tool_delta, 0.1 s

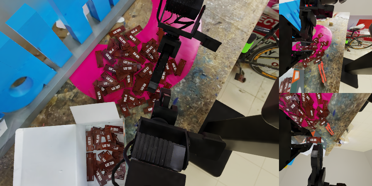R 46 551 139, -33 58 -75, -16 -82 -56, 27. L 75 530 99, 15 82 55, -23 57 -79, 32. Camera 753, 1 98 21, 100 -1 0

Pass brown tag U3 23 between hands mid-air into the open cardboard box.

R500500500500500500473 L504499525501502500501
